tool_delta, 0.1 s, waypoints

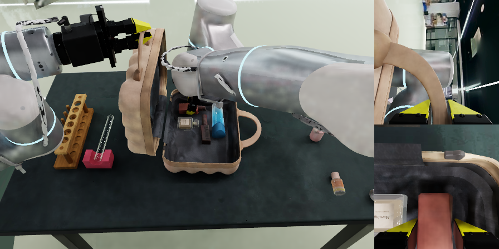R -7 664 646, -26 96 2, 5 -1 100, 36. L -104 322 550, 94 2 35, 3 -100 -2, 14. Camera 699, -2 76 65, 100 3 0

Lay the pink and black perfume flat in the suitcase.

R497498506500499499505 L500500500501501501486
